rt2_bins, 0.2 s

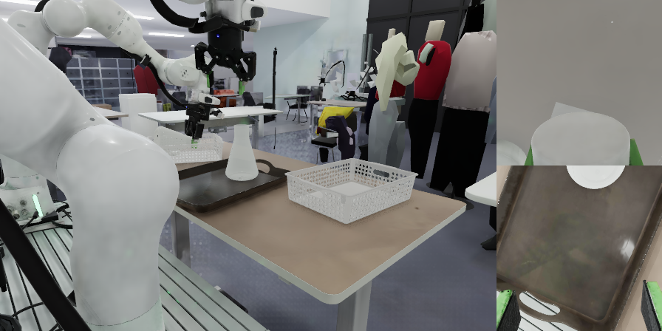R 380 -164 295, 30 39 -87, 53 -83 -19, 74. L 556 308 54, -16 3 -99, -17 -99 0, 47. Camera -128 -839 331, 63 73 -27, 76 -65 0

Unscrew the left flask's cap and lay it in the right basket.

0 127 130 128 125 131 125 23 127 128 148 128 128 128 235
